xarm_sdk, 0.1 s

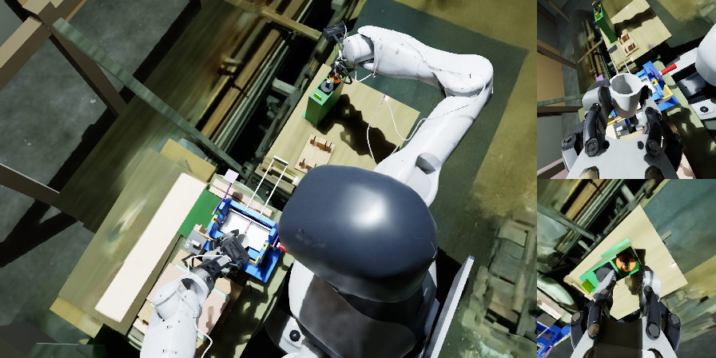R 313 -671 231, 28 -27 -92, -64 -76 3, 36. L 294 40 328, -12 -86 -50, -86 34 -38, 46. Camera 150 125 1337, 15 -27 -95, -87 -50 0
right.set_servo_cartesian([313.0, -670.5, 230.7, 178.1, -22.5, -39.3])
right.set_gripper_position(255)
left.set_servo_cartesian([294.2, 40.4, 327.9, -143.1, -50.9, -141.9])
left.set_gripper_position(323)

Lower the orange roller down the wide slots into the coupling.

right.set_servo_cartesian([313.0, -670.5, 230.5, 178.1, -22.5, -39.3])
right.set_gripper_position(252)
left.set_servo_cartesian([308.8, -7.5, 297.8, -148.3, -48.7, -138.8])
left.set_gripper_position(251)
